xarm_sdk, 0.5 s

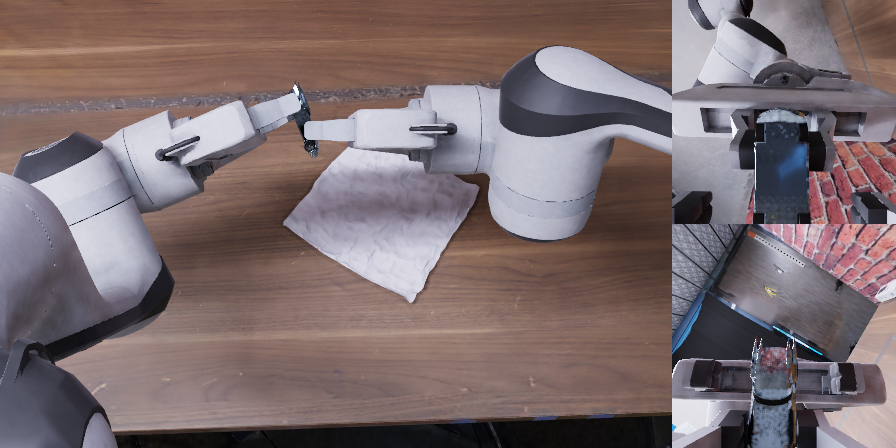R 520 42 312, 3 100 2, 50 1 -86, 26. L 540 66 324, 30 -94 16, 48 0 -88, 78. Camera 81 42 1048, 42 -2 -91, -5 -100 0
right.set_servo_cartesian([520.0, 42.0, 312.4, -88.5, -30.1, -2.3])
right.set_gripper_position(286)
left.set_servo_cartesian([539.9, 66.5, 323.9, -79.4, 27.0, -157.3])
left.set_gripper_position(850)

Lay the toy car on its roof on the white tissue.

right.set_servo_cartesian([519.9, 42.1, 312.4, -88.6, -30.1, -2.3])
right.set_gripper_position(228)
left.set_servo_cartesian([544.2, 65.0, 324.1, -79.6, 26.6, -158.0])
left.set_gripper_position(628)
